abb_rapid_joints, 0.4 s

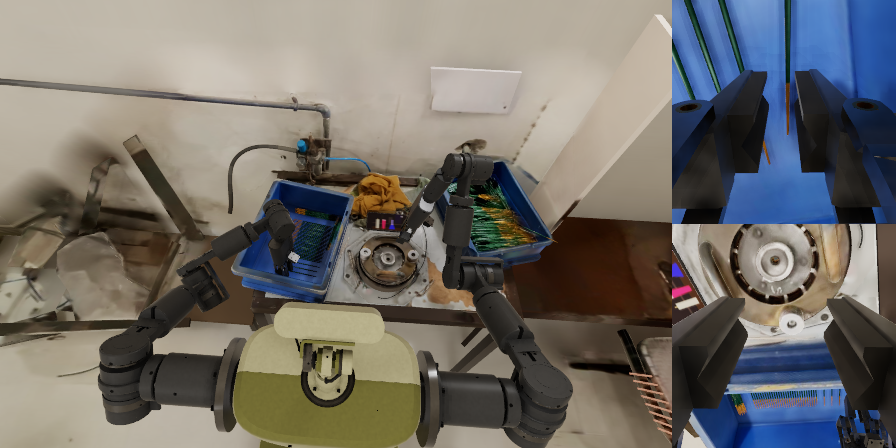R joints -27 99 94 -73 4 131 115, 513 -194 265, 6 19 -98, -96 30 0, 41. L joints -138 -92 149 -74 -43 102 52, 463 185 58, -6 -3 -100, -93 36 5, 14. Camera -147 -17 1252, 57 3 -82, 6 -100 1
T_ROB_R: MoveAbsJ [-27.4,98.7,94.0,-73.1,4.1,131.3,115.4], vmax, fine, tool0;
T_ROB_R: g_MoveTo 41.4;
T_ROB_L: MoveAbsJ [-137.5,-92.3,148.5,-73.9,-43.0,102.3,52.1], vmax, fine, tool0;
T_ROB_L: g_MoveTo 14.5;

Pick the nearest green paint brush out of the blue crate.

T_ROB_R: MoveAbsJ [-27.4,98.9,93.9,-73.0,4.1,131.2,115.3], vmax, fine, tool0;
T_ROB_R: g_MoveTo 40.6;
T_ROB_L: MoveAbsJ [-135.1,-93.4,146.7,-73.0,-39.4,102.2,53.8], vmax, fine, tool0;
T_ROB_L: g_MoveTo 14.9;
